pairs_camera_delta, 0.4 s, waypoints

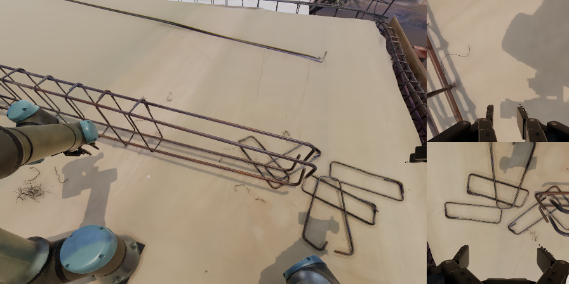R 498 48 448, 13 18 98, -96 -22 16, 87. L -545 35 886, 16 43 89, -65 72 -23, 33. Camera 800, 0 -62 -79

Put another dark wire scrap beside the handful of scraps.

L: position x=+184 y=+46 z=-44 rotation rx=-12.6 ry=+7.8 rz=+8.3 grip=-1
